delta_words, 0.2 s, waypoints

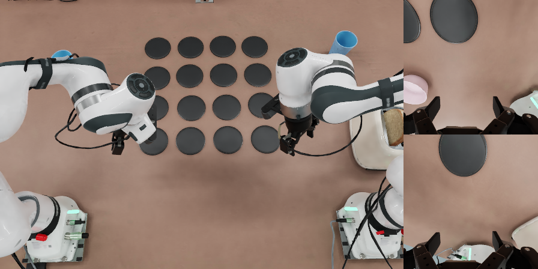R 308 881 298, 30 90 -32, 74 -1 67, 88. L -300 880 331, -43 90 -2, 5 0 -100, 88. Camera 1032, -1 93 36, 100 2 0

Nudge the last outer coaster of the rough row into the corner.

R right 0 open 1 L right 1 down 2 away 1 tipaway 0 open 1
